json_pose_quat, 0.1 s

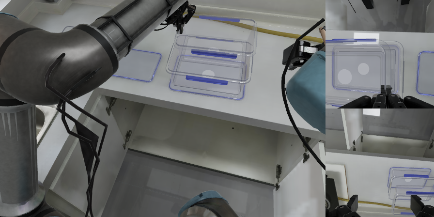R 374 -280 418, 50 -1 -87, 2 100 0, 87. L 703 33 222, -1 -15 -99, 7 99 -15, 3. Camera -14 -72 813, 54 15 -83, 17 -98 -7
{"right": {"position": [0.374, -0.280, 0.418], "rotation": [0.258, 0.012, 0.966, -0.002], "gripper": 0.087}, "left": {"position": [0.703, 0.033, 0.222], "rotation": [0.004, -0.033, -0.997, 0.076], "gripper": 0.003}}

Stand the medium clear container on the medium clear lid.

{"right": {"gripper": 0.088}, "left": {"position": [0.704, 0.036, 0.223], "rotation": [0.004, -0.034, -0.996, 0.076], "gripper": 0.000}}
